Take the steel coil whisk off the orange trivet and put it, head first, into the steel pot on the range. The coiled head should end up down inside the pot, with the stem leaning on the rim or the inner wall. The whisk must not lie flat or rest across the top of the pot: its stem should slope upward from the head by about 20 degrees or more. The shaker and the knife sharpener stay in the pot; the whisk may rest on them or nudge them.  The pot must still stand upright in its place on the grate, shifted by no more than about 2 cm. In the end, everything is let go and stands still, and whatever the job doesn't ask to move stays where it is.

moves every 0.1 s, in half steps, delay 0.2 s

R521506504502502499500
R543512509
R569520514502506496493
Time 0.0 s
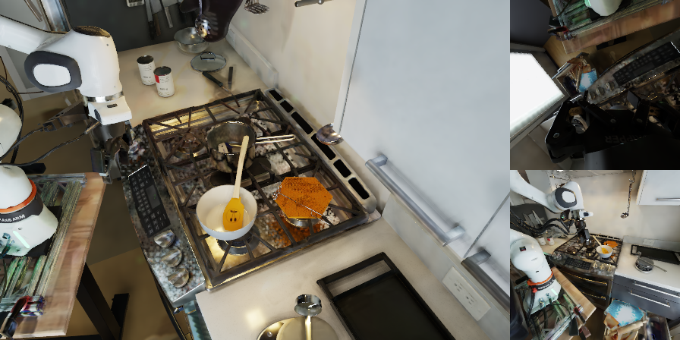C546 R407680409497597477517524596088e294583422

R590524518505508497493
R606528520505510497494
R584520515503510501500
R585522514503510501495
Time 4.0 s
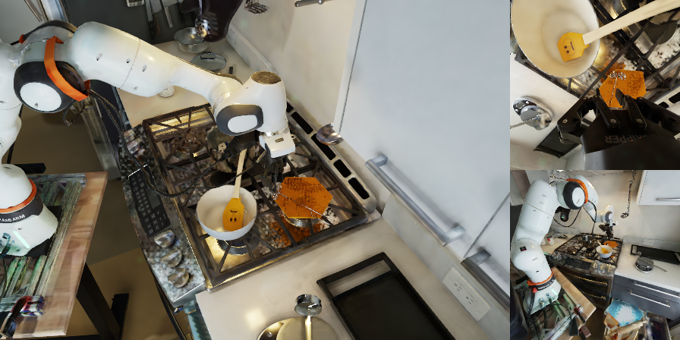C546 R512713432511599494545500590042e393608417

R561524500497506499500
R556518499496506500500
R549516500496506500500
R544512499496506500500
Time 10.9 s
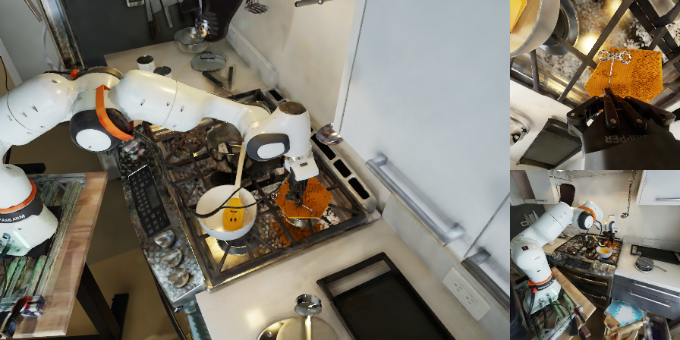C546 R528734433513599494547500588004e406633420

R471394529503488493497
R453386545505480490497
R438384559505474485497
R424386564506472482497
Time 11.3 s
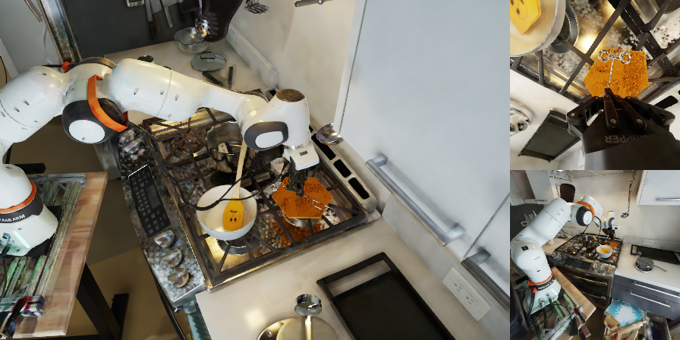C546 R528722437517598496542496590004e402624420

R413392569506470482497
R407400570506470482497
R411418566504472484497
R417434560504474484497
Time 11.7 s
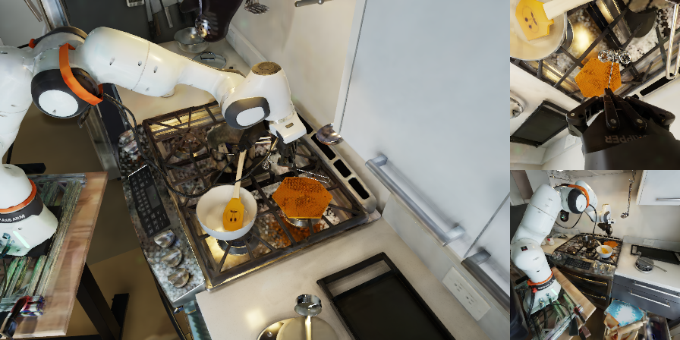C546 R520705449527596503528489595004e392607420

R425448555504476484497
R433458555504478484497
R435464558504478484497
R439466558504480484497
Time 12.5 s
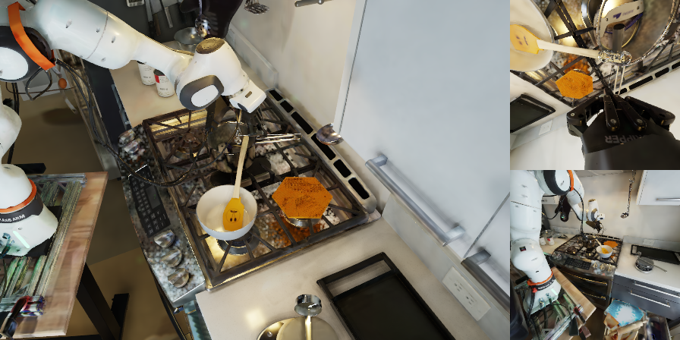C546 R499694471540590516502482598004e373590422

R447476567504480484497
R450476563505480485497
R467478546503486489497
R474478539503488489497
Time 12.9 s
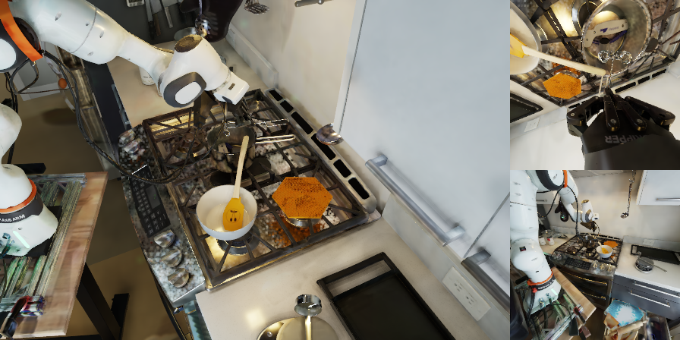C546 R489693481544587522491480597004e368586423

R483478534503490489497
R486478534504490491497
R489480532502492492497
R494480529502492492497
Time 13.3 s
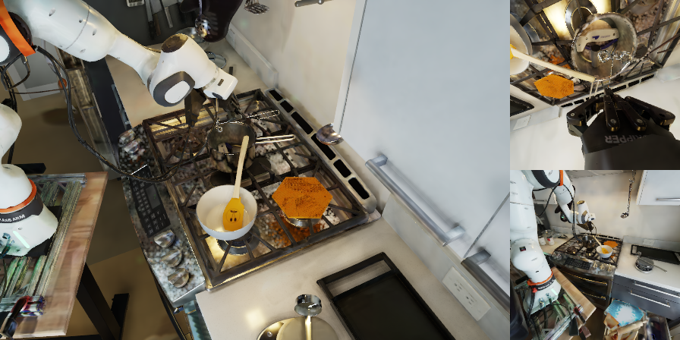C546 R484692486546585526484479597004e364585424

R498480524503494493497
R499480526501494495497
R501480525501494495497
R501478525503494493497
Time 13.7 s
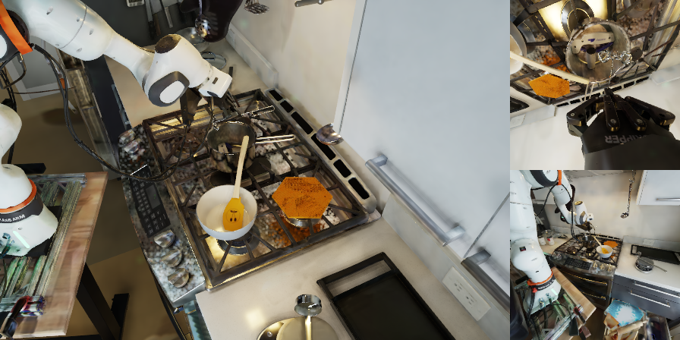C546 R481692489547584528481479596004e363584425

R503478524503496493497
R505480520501496495497
R509482515
R513482513
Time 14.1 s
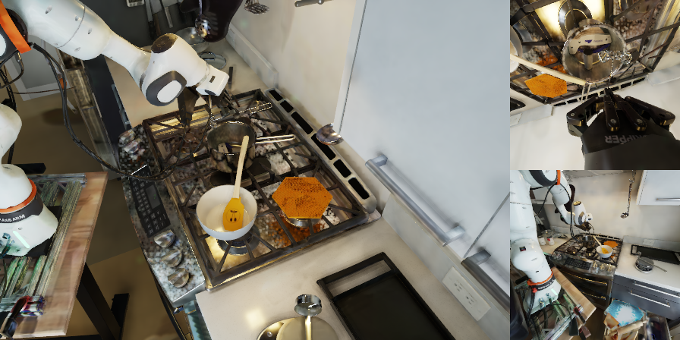C546 R479691491548583529479479595004e362584425

R514482512
R514482512
R514482512
R514484512
R512486512
R511492507
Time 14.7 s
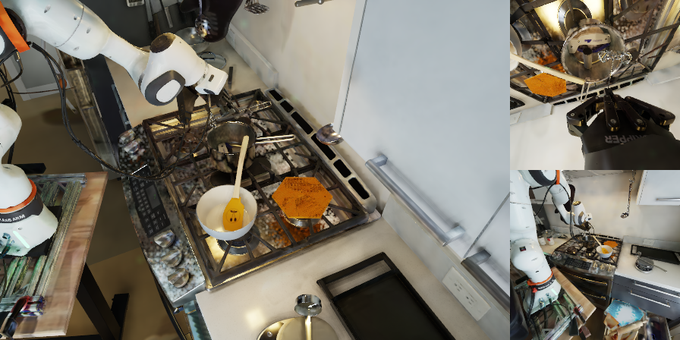C546 R479690492549582529478479595004e362583425

R508498505
R505502501
R503506501
R502508499
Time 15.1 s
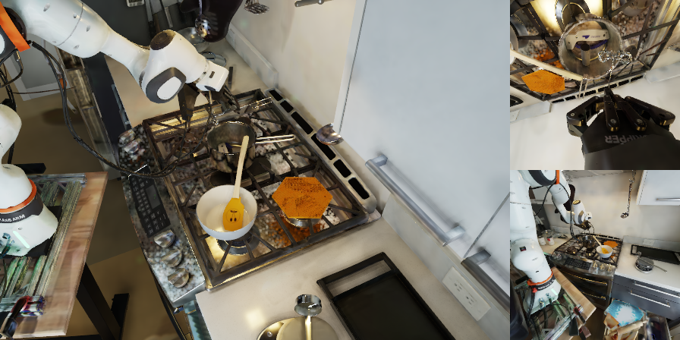C546 R480688493550581530477479595004e362583425

R502508499
R502506499
R503504501
hold
hold
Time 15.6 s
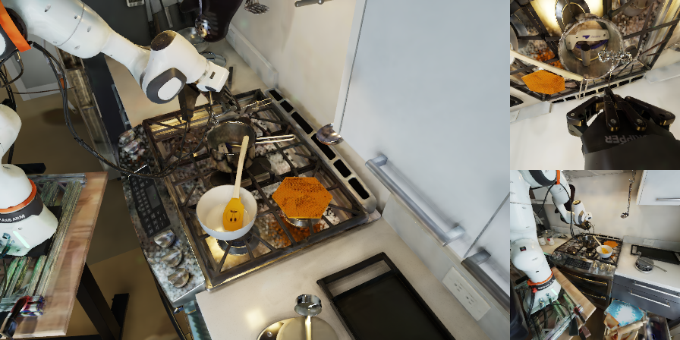C546 R480689493549582530477479595004e362584425

hold
hold
hold
hold
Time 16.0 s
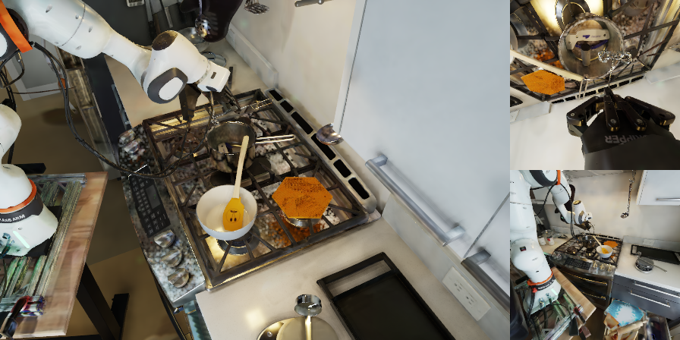C546 R481689493549582530477479595004e363584425

R495526499500496488497
R495546499499492479497
R491548501502494480497
R484562505506494480497
R485542507507496484497
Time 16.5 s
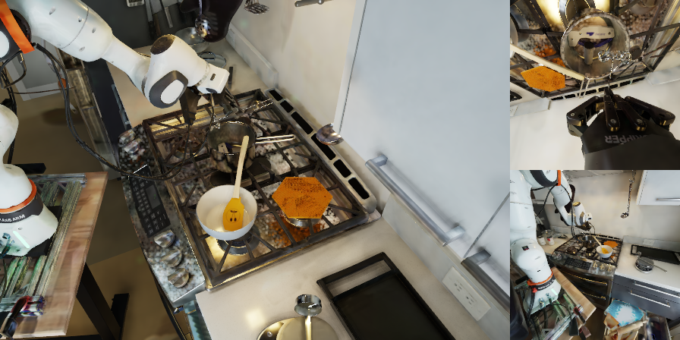C546 R481693492553580529472484595004e364585428

R485550507505494478497
R487556506506496482497
R489564505506496487497
R493552500506500491497
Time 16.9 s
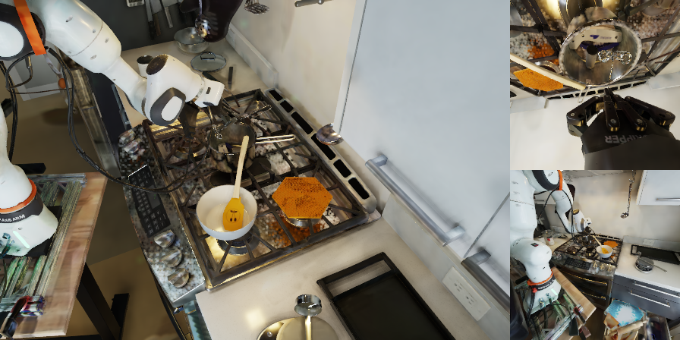C546 R480702493559575531467487594004e368589434

R500544496506502494497
R501534495506502494497
R502526496506502494497
R503522498506502494497
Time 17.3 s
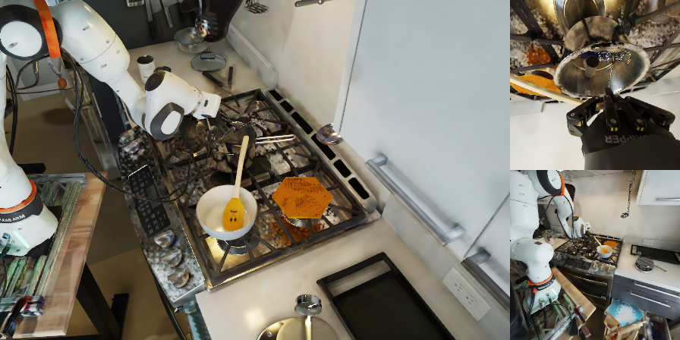C546 R479711493559574532466487593004e372593439

R506518499506502494497
R506514499506502494497
R507510500505502492497
R506508499505502492497
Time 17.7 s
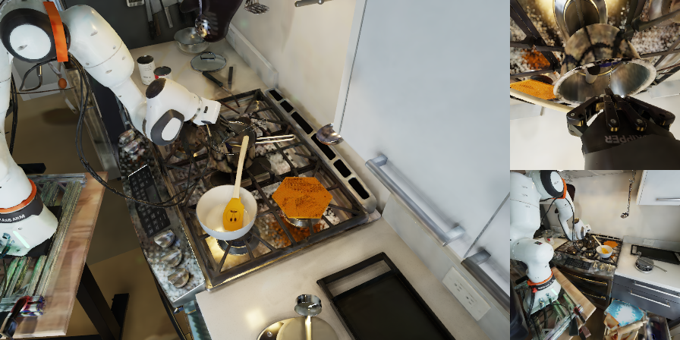C546 R478716493559574533466487593004e375595441

R506508499504502495497
R506506499504504495497
R506504499506504494497
R506500499506504494523
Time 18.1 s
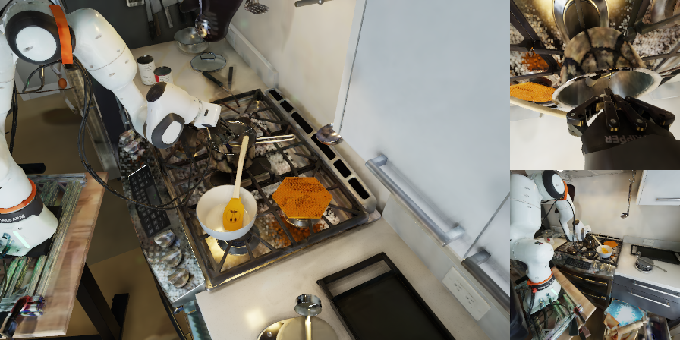C546 R478718493559574532465487593004e376597442

R505500497504502495523
R505498497504502495521
R505496497504502495511
R505494497504502495500
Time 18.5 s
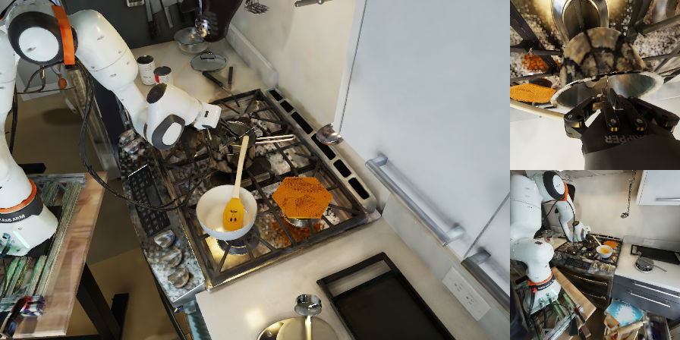C546 R479719493559574532465487593025e377597443

R505494497504502495500
R502496496504502495500
hold
hold
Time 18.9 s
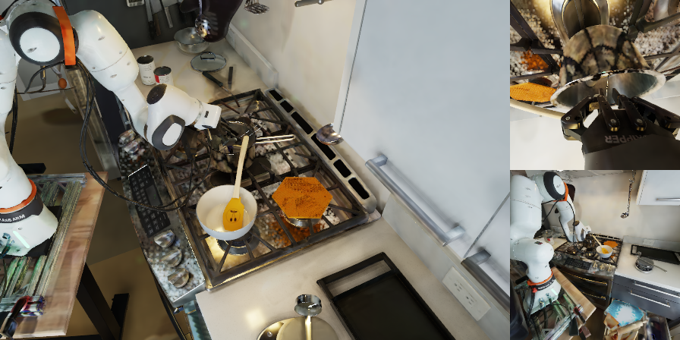C546 R480718493561572533466486593027e377598443

R495500499
R495498499
R493498500
R493498500
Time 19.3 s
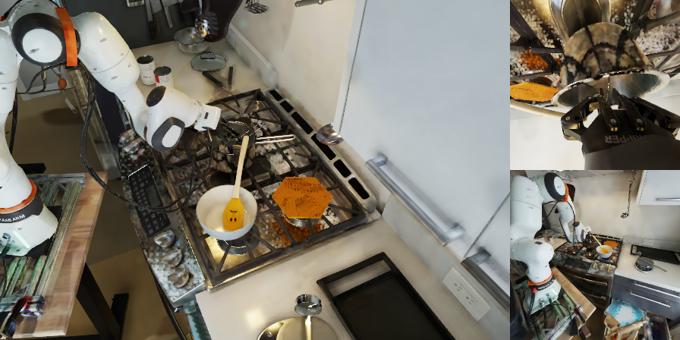C546 R480718493561572533466486593027e377598443

R496498500
R496498500
R497496499
R497496499
R499496498
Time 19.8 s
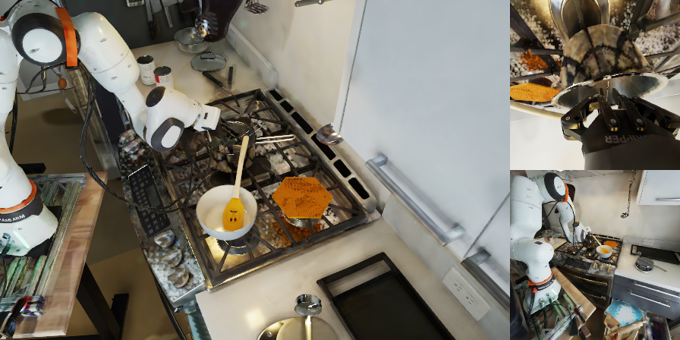C546 R479718493561572533466486593027e377598443

R499496498
R499496498
hold
hold
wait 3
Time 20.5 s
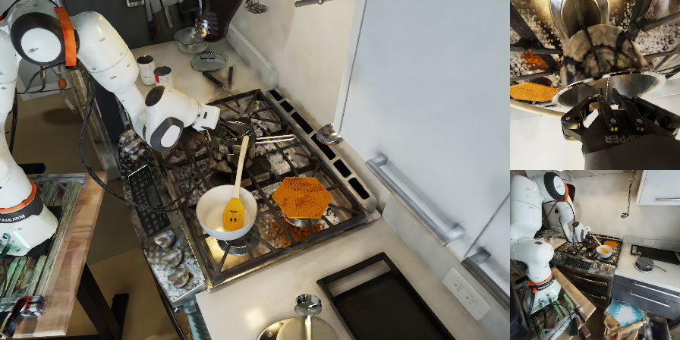C546 R479718493561571534466486593027e376597442

R497486499
R496472498
R492442495497500507500
R489418493495500510500
R486398492487500522500
R485414490487500522500
R489418486487502524500
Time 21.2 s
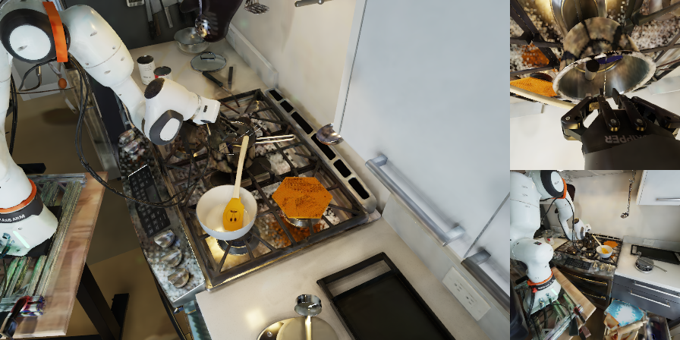C546 R479709493558574533466486593027e372592437

R495434484487504522500
R497424490483504529500
R500404493478502537500
R506420499484502528500
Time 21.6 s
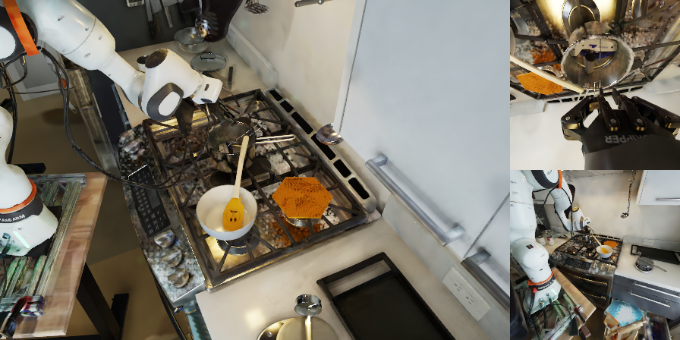C546 R476697491549583527468488594027e363585428

R509444504492500517500
R508480502498500508500
R508504498500502507500
R511510495
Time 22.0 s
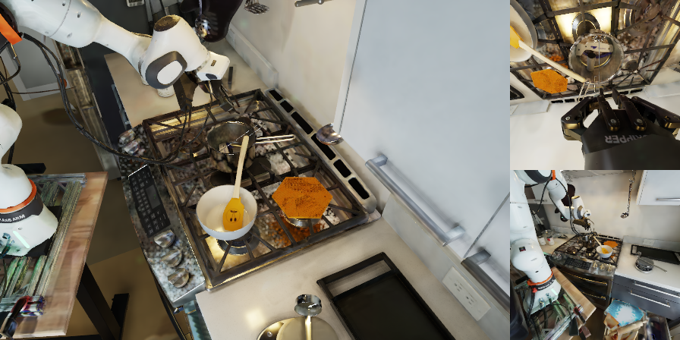C546 R475686492540589521468492595027e358582425

R512508497
R513504502
R513502506
R509500506
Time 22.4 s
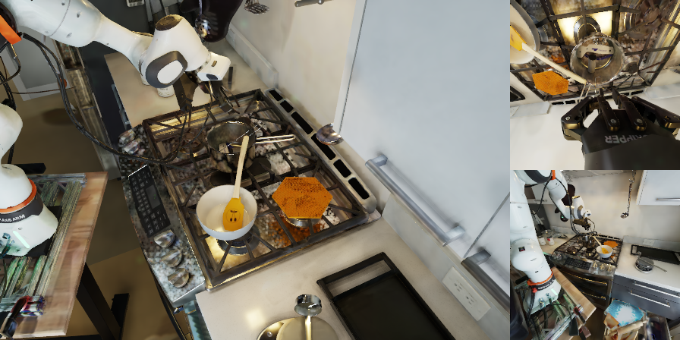C546 R475687490539590521469492595027e358582425

R506498506
hold
hold
hold
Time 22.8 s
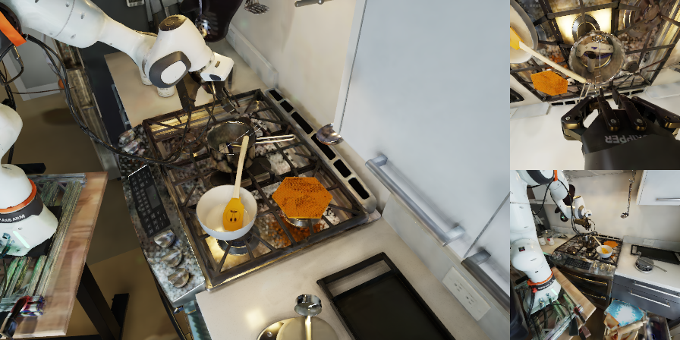C546 R477687491538590521470491595027e359583425

hold
hold
hold
hold
hold
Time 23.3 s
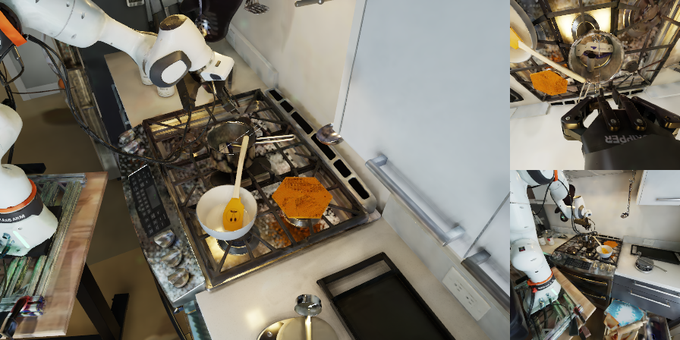C546 R477687492538590521469490595027e360583425

R498500497
R498500497
R498500497
R498500497
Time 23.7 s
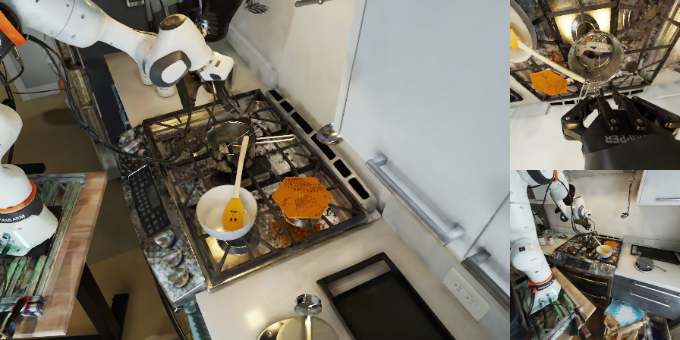C546 R477687492538590521469490595027e360583425

R498500497
R498500497
R498500497
hold
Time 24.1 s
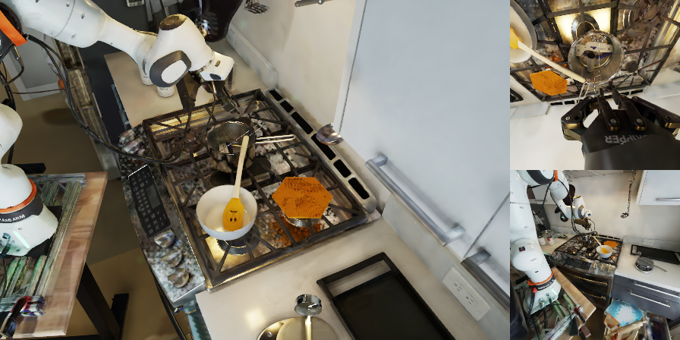C546 R477687492538590521470490595027e360583425

hold
hold
hold
hold
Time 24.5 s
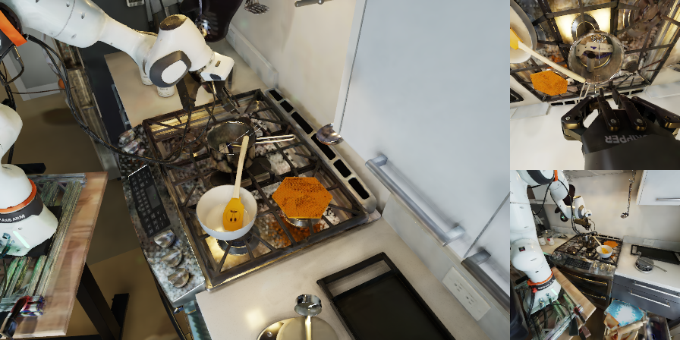C546 R477687492538590521470490595027e360583425

done
